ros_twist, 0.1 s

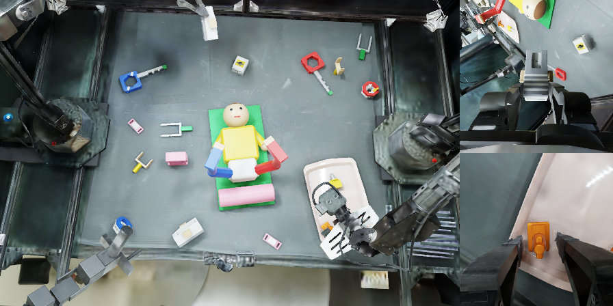R -226 -240 27, 20 16 -97, 63 -77 0, 31. L 251 106 224, -35 -79 -50, 66 17 -73, 31. Camera -292 25 909, 28 0 -96, 5 -100 1

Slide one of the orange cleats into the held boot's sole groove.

right_twist: {linear: {x: 0.002, y: -0.004, z: 0.001}, angular: {x: 0.03, y: 0.01, z: 0.01}}
right_gripper: {position: 0.031}
left_twist: {linear: {x: 0.003, y: -0.004, z: 0.003}, angular: {x: 0.00, y: 0.00, z: 0.00}}
left_gripper: {position: 0.000}
